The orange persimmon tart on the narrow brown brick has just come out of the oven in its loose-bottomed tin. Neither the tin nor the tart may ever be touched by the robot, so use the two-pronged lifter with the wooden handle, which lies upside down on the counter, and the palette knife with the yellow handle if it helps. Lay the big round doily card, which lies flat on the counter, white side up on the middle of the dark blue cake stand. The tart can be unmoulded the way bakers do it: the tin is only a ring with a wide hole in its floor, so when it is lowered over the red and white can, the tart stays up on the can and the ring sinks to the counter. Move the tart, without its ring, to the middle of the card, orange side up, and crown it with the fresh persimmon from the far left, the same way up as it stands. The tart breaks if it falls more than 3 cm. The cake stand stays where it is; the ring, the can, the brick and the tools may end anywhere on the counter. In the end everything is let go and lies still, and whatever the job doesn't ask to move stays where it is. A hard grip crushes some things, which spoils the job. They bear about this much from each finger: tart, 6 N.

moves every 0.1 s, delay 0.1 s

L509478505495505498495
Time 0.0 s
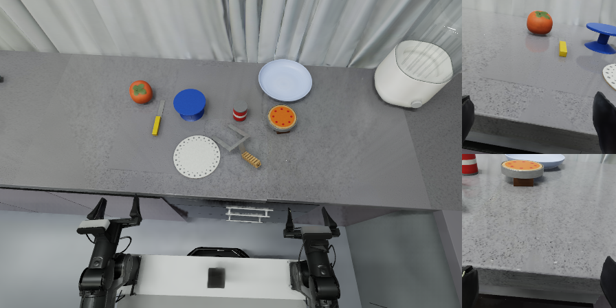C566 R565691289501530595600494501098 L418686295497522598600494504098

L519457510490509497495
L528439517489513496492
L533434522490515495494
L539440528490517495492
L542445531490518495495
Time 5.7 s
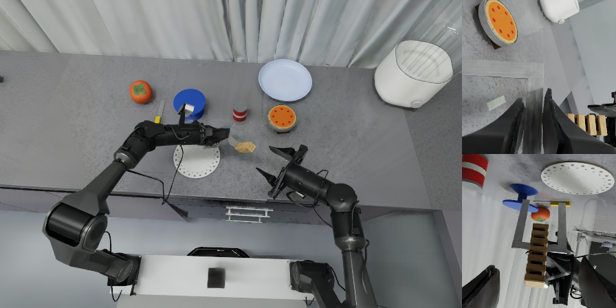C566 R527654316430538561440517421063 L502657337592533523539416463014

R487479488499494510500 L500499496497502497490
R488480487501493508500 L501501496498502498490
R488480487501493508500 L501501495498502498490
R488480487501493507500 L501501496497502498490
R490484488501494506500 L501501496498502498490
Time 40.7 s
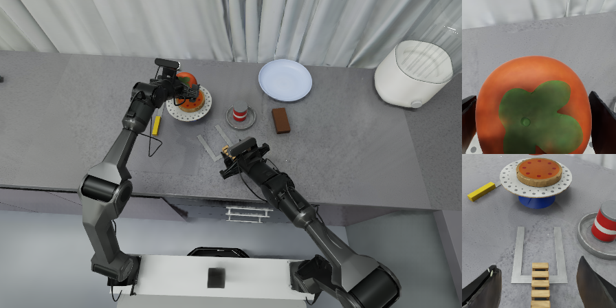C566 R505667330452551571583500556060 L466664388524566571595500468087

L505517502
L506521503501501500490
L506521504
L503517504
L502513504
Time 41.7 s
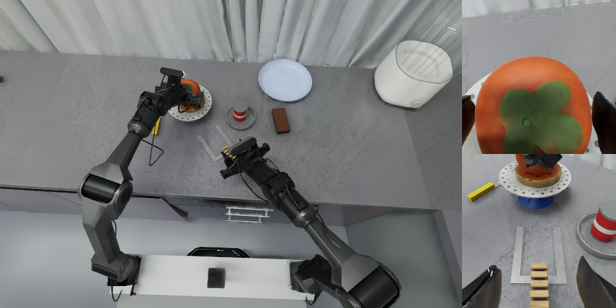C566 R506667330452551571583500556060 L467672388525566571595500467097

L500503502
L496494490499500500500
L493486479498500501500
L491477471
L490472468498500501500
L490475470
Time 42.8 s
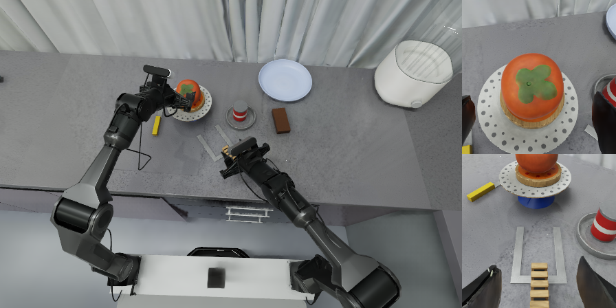C566 R506667330452551571583500556060 L463654373525564572594500467097

L497508499497499501500
L497510500497499501500
L497510500497499501500
L498510500497499501500
L498508501
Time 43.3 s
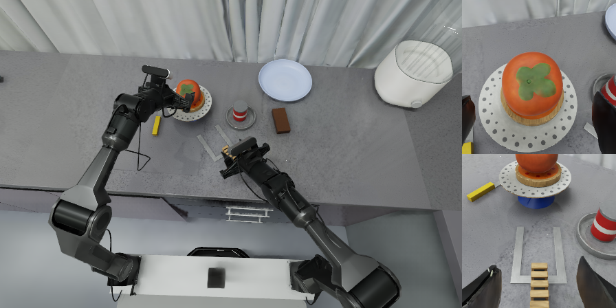C566 R506667330452551571583500556060 L463654372525565572594500467097

L498506501
L499505501
L500504501
L500503501
hold
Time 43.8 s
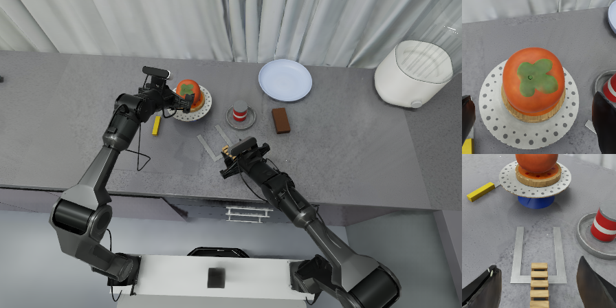C566 R506667330452551571583500556060 L462655372524566571595500468097

hold
hold
hold
hold
hold
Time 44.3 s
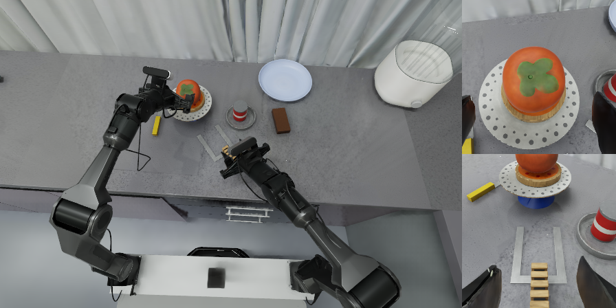C566 R506667330452551571583500556060 L462656372524566571595500468097

hold
hold
hold
hold
hold
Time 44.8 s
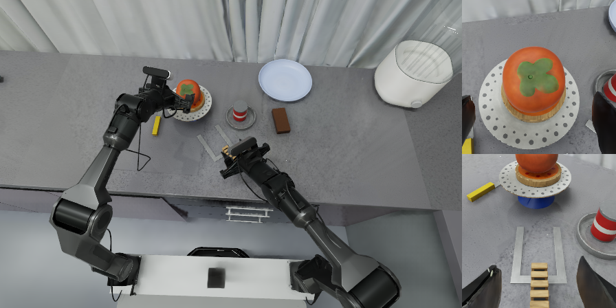C566 R506667330452551571583500556060 L462656372524566571595500468097

hold
hold
hold
hold
hold
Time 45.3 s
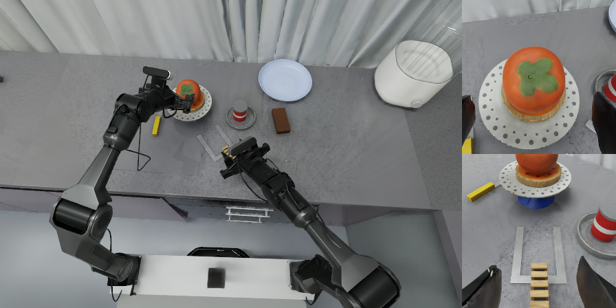C566 R506667330452551571583500556060 L462656372524566571595500468097

done
